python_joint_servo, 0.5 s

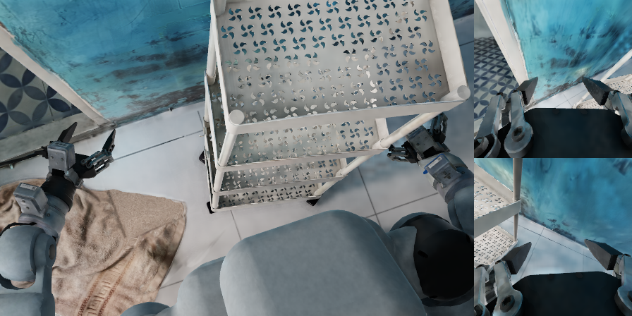R joints -130 75 69 132 3 -9 -26, 247 -401 346, 79 -1 -61, 30 -86 40, 101. L joints 111 -34 -63 -127 -60 26 16, 418 252 458, 73 -50 -46, -50 -86 14, 86. Camera 110 46 1458, 15 -5 -99, -32 -95 0
right.servo_j([-2.277, 1.309, 1.212, 2.308, 0.050, -0.163, -0.449])
right.gripper.move(0.101)
left.servo_j([1.929, -0.593, -1.093, -2.223, -1.044, 0.457, 0.282])
left.gripper.move(0.086)

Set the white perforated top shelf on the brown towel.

right.servo_j([-2.509, 1.378, 0.953, 2.339, -0.312, 0.061, -0.084])
left.servo_j([1.893, -0.469, -1.112, -2.203, -1.160, 0.386, 0.422])
left.gripper.move(0.079)
